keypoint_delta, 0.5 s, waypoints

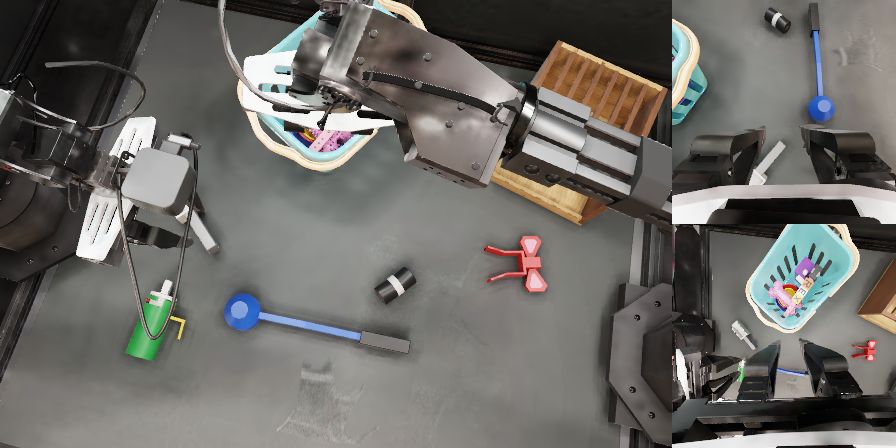R -15 451 250, -11 93 35, 99 12 -1, 35. L -173 537 163, 47 88 -11, -24 0 -97, 43. Camera 700, -1 96 29, 100 1 0

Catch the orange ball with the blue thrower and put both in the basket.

R535497392479508419454499506 L503495499503498494505498503
